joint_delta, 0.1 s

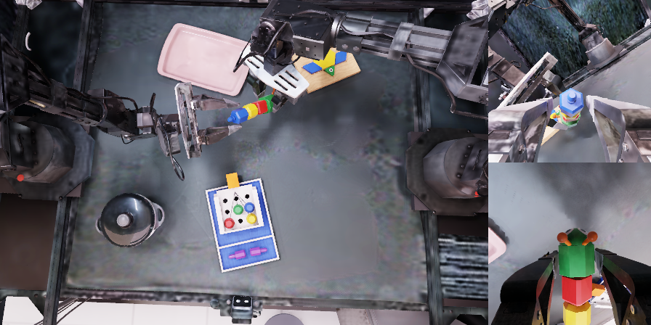R joints -24 27 -8 10 80 108, 132 -41 77, -23 -8 -97, -67 -71 22, 36. L joints 14 21 57 8 -81 34, 82 30 128, 10 -99 4, -80 -10 -59, 39. Camera -104 4 708, 15 1 -99, 4 -100 0

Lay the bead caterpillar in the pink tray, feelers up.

R499500479495486439490 L511488558512452506501
